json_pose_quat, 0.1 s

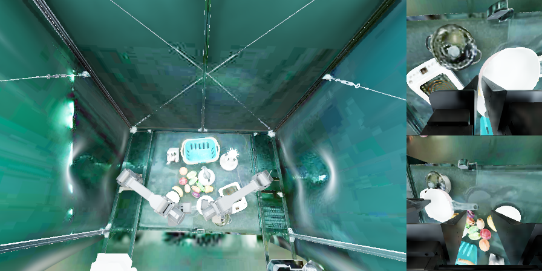R 197 -124 179, 3 32 -95, 4 -95 -32, 46. L 186 83 137, -1 -10 -99, -15 -98 10, 3. Camera 234 -13 1262, -44 3 -90, 2 100 2
{"right": {"position": [0.197, -0.124, 0.179], "rotation": [0.164, -0.986, -0.016, -0.018], "gripper": 0.046}, "left": {"position": [0.186, 0.083, 0.137], "rotation": [0.051, 0.996, -0.076, 0.000], "gripper": 0.003}}

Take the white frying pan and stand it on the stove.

{"left": {"position": [0.182, 0.119, 0.133], "rotation": [0.046, 0.987, -0.157, 0.005], "gripper": 0.000}}
